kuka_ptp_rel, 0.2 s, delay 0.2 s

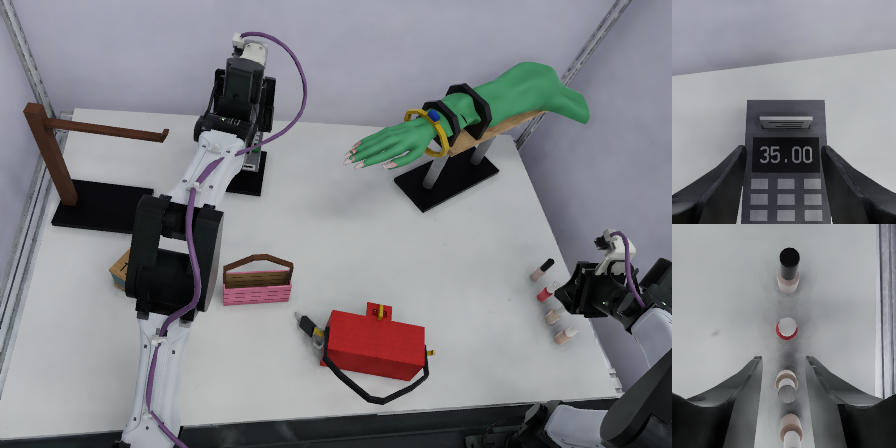R joints -44 70 38 -16 -32 -31, 269 -458 91, 78 0 -62, 0 -100 0, 32. L joints -14 128 112 -6 -5 -4, 631 170 185, 92 -12 -38, -13 -99 0, 56. Camera -118 200 859, 56 -21 -80, -11 -98 18

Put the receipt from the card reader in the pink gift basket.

R: GRIP(31.5)
L: PTP_REL {A1 0.01, A2 0.02, A3 0.05, A4 -0.02, A5 0.00, A6 0.00}
L: GRIP(57.5)
